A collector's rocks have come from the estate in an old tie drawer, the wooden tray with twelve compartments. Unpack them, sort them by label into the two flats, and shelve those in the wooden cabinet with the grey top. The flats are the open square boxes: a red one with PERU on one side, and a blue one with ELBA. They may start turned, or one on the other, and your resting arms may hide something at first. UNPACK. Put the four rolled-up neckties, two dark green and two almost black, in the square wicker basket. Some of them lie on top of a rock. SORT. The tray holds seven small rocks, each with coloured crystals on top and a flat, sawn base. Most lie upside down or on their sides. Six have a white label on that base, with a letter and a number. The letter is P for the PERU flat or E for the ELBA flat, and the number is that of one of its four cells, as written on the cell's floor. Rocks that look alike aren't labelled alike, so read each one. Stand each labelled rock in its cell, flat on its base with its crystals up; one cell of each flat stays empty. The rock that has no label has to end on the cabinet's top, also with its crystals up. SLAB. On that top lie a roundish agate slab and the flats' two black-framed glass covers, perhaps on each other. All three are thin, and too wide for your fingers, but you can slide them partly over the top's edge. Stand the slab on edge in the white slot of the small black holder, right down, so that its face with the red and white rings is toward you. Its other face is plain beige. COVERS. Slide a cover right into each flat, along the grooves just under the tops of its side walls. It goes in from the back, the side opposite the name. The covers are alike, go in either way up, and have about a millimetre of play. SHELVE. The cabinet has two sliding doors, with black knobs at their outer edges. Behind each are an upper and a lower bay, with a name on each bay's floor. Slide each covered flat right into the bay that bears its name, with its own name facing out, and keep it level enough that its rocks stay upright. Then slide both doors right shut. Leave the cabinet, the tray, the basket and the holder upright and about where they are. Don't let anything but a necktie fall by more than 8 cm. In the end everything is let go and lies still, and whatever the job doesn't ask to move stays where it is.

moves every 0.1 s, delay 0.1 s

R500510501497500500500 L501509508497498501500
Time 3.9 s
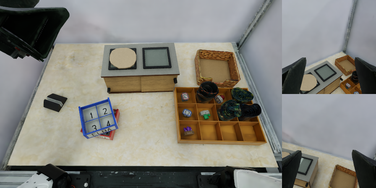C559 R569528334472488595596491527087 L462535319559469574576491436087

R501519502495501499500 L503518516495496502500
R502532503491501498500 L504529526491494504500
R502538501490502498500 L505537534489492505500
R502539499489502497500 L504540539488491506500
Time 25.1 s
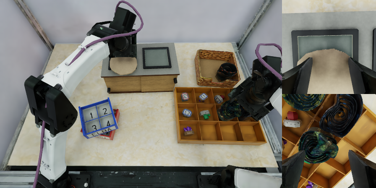C559 R598645319540588526552502414075 L478634386501571571600500499064

R525499503501530499500 L492479529508498499500
R525499502501530499500 L493477524510499499500
R522499501500525498500 L495479522511499498500
R519498500500521498500 L495481523512499498500
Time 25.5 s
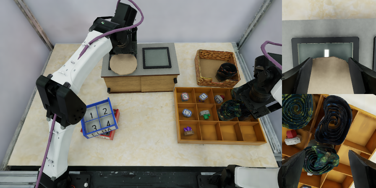C559 R603646321545588516528503404075 L478634388500573569600501500064

R514497500500514498500 L495487523512499498500
R512496499500510498500 L495493523512499498500
R513500501501507498500 L495497523511499498500
R514505503501505498500 L495501522509498499500
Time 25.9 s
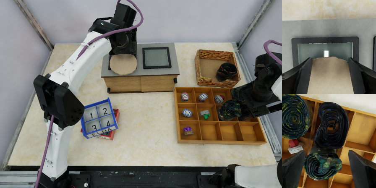C559 R605646322546588512519503402075 L478634388501571571600500499064

R518514504501504498500 L494504521508498499500
R520524505500503498500 L494506521507498500500
R518531502499502498500 L494506521506498500500
R516532501 L494506521506498500500
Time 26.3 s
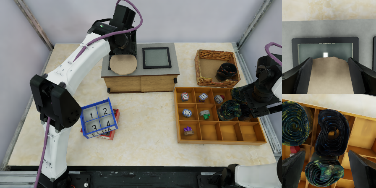C559 R608651322547588511516504401075 L478634388501570572600499499064

R513525501498500499500 L494506519506498500500
R512518501 L495506518506498500500
R510511501 L495507514505498500500
R507507499 L495508510504498501500
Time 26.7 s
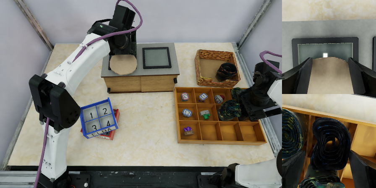C559 R610657322547587511515504401075 L478634388501569572600499499064

R506505499 L495508507504498501500
R506504498 L495509504503498501500
R506504498497500499460 L496508502502499501500
R505504497497500500460 L496509499
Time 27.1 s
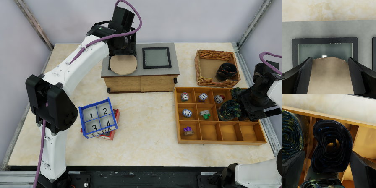C559 R610657323548587511516504401056 L478634388502566575600497499064

R504504496497500500460 L496509496
R504504496497500500460 L495510493500499503500
R502497494496500500460 L494510492499498503500
R501491492495500501460 L494510491498498503500
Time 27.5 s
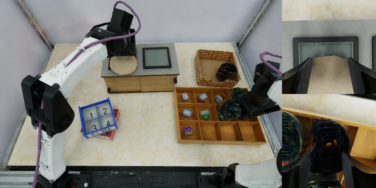C559 R610658322548587511516504401048 L477634386502565576600497500064

R501476490495500501490 L496510491498498503500
R501461491495501501490 L496510490498499502500
R501463494 L497510491498499502500
R500457499500500499490 L496510493498499502500
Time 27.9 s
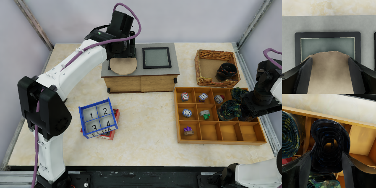C559 R611652321546588507516499401048 L476634384501565576600499500064

R501454500502500499490 L497510495498499502500
R501458500 L498510496498499501500
R501459509503497497490 L498510496497499501500
R499465513503495497490 L498510497497499501500
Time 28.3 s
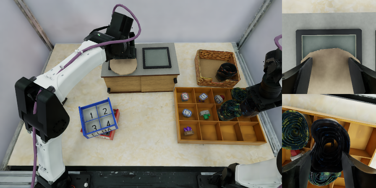C559 R612643323547588509516502401048 L476634383501565576600499500064

R498471523502491497490 L498510497497499501500
R497477532502487496490 L498510497497499501500
R495485540501483496490 L498510497497499501500
R494488545501481496490 L498510497497499501500
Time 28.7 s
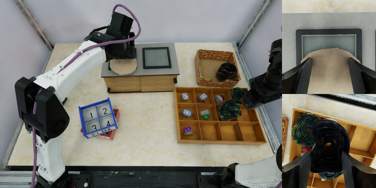C559 R612637330548587514525502403048 L476634383501565576600499500064

R496487539503485496490 L498510497497499501500
R497484544506485496490 L498510497497499501500
R495484547506483496490 L498510497497499501500
R495484550506483496490 L498510497497499501500
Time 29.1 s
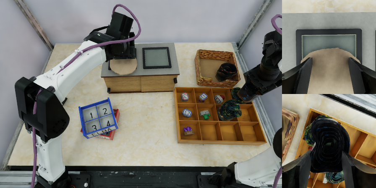C559 R612637340548585520538500408048 L476634383501565576600499500064

R493485555507481496490 L498510497497499501500
R491486556507480497490 L498510497497499501500
R491485555507480497490 L498510497497499501500
R491484558508479497490 L498510497497499501500
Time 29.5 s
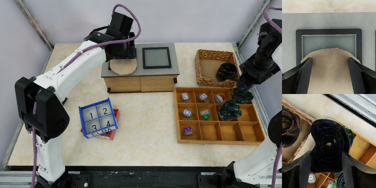C559 R612636353547584529553500415048 L476634383501565576600499500064

R490485559508478497490 L498510497497499501500
R490485557508479497490 L498510497497499501500
R490486558508478497490 L498510497497499501500
R489486558508478497490 L498510497497499501500
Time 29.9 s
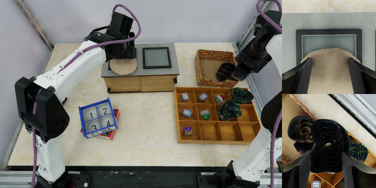C559 R612636367543582538567500425048 L476634383501565576600499500064

R488485555508479497490 L498510497497499501500
R488485552508480497490 L498510497497499501500
R487485545508482497490 L498510497497499501500
R487485540508484498490 L498510497497499501500
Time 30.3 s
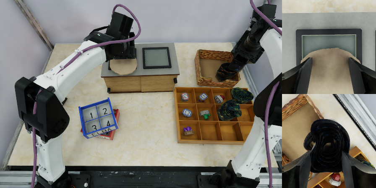C559 R612637379538580547578499437048 L476634383501565576600499500064

R488485535507486499490 L498510497497499501500
R488484532507488499490 L498510497497499501500
R488484526507491500490 L498510497497499501500
R487486520506492500490 L498510497497499501500
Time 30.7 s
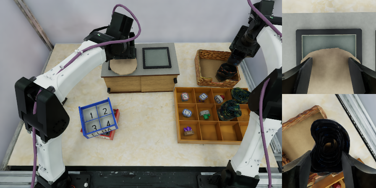C559 R613637386536578552583499445048 L476634383501565576600499500064

R487487517505492500490 L498510497497499501500
R488487519505492500490 L498510497497499501500
R488487520505492500490 L498510497497499501500
R487487519505492501490 L498510497497499501500
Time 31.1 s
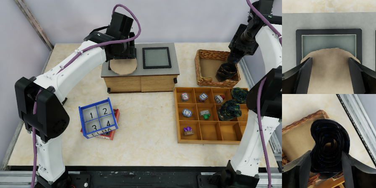C559 R613637389534577554585498448048 L476634383501565576600499500064

R487488514504493501490 L498510497497499501500
R487488511504494501490 L498510497497499501500
R487487509504495501490 L498510497497499501500
R487487508504496501490 L498510497497499501500
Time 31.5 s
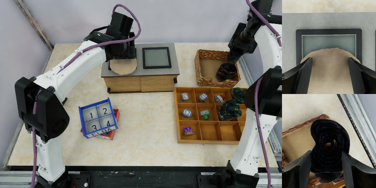C559 R613637391533577555587498450048 L476634383501565576600499500064

R487487508504496502490 L498510497497499501500
R487487509505497502490 L498510497497499501500
R489488508504497501490 L498510497497499501500
R492492505503498501490 L498510497497499501500
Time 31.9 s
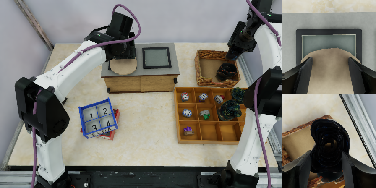C559 R610636392531576557588500452048 L476634383501565576600499500064

R497495503 L498510497497499501500
R501497501 L498510497497499501500
R503498500 L498510497497499501500
R503498500 L498510497497499501500
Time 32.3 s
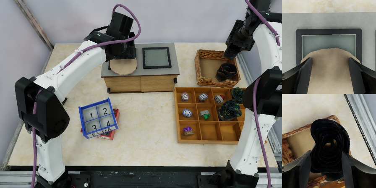C559 R609635393530575559589501454048 L476634383500565576600499500064

R502498500 L498510497497499501500
R501498501 L498510497497499501500
R501498501 L498510497497499501500
R501498501 L498510497497499501500
R501498501 L498510497497499501500
R500498501 L498510497497499501500
R500498501 L498510497497499501500
R500502501500500500490 L499508498498499501500
R501507501499500501490 L500507500499499501500
R500517501497500502490 L501503502501499500500
R500528501495500503490 L502500505502499499500
R500538501494500503490 L504493508504499497516
R500547501492500504490 L507487511506499496516
R501549499492501504490 L507481513508502495512
R501549498492501504490 L505475515509505494500
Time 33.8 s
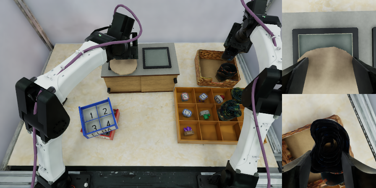C559 R608642394528578556589501454048 L478634383502565576600498499079

R502543497493501504490 L506472514510513493500
R502539496493501504490 L507469512510520491500
R502538494492501504490 L508467511511526490500
R502538492492501504490 L509464512512529489500
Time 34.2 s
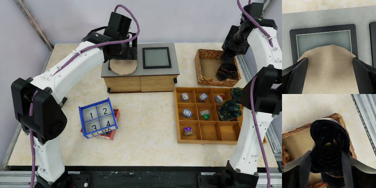C559 R608644396527578557589502455048 L478634382514566574599495487079

R502537491491501503516 L510463513513530490500
R501537491491501503516 L510462514515531489500
R502536490491502503516 L511463516516532489500
R502533489491502503500 L511464516518532489500
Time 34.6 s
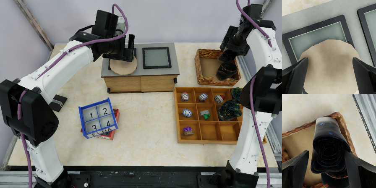C559 R608648396527579555589501455063 L478633380537566565592486462079

R502515491495502502500 L512465517518533489500
R502495494 L512466517519533489500
R499476487501499500523 L511467517519533489500
R495465480503497499523 L510468518519533489500
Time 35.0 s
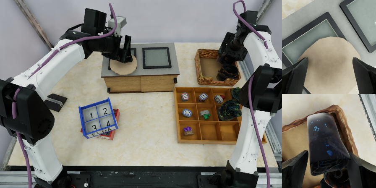C559 R609653394526582550589501454069 L480632378559562552576479439079

R492465467503494499517 L510469519519530490500
R491459461504492499500 L509470518519527491500
R493456462507491498500 L508471515518525492500
R496459479509492497500 L507472515518518493500
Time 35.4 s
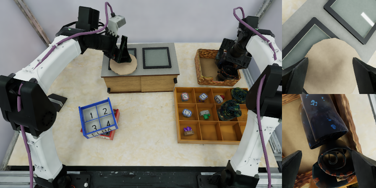C559 R605652380521586546590500457086 L481631379575555537558474422079

R496469478507492497500 L506472516517517493500
R494476475506491497500 L504473515517517494500
R491481463503490498500 L503473516517519493500
R494477471504491498500 L501473517517515494500
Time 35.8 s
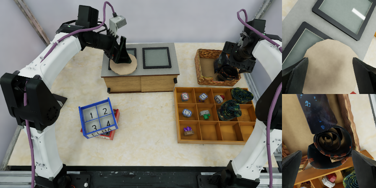C559 R603651369518587547593501463086 L483631378582552526544473415079

R495471475506491498500 L500476516517513494500
R495472474506491497500 L501479515517512494500
R492479462504490498500 L501481515517512494500
R493481470503491498500 L501481516516510494500
